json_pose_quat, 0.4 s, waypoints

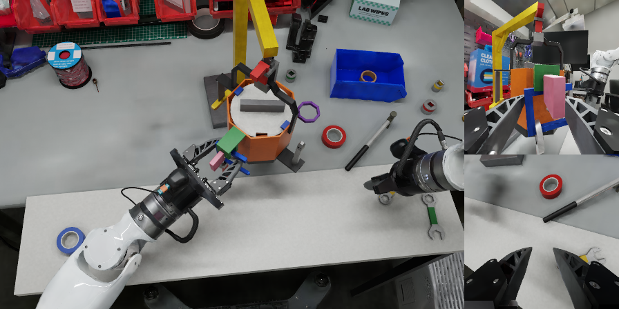R 407 -290 65, 25 35 -90, 32 -91 -26, 33. L 451 21 192, 58 -79 21, -80 -59 -3, 48. Camera 94 51 899, 44 -4 -90, -8 -100 0
{"right": {"position": [0.407, -0.290, 0.065], "rotation": [0.157, -0.965, -0.143, -0.154], "gripper": 0.033}, "left": {"position": [0.451, 0.021, 0.192], "rotation": [0.342, 0.555, -0.293, 0.699], "gripper": 0.048}}

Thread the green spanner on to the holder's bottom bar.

{"right": {"position": [0.351, -0.399, 0.068], "rotation": [0.031, -0.999, 0.013, -0.018], "gripper": 0.034}, "left": {"rotation": [0.342, 0.555, -0.292, 0.700], "gripper": 0.047}}
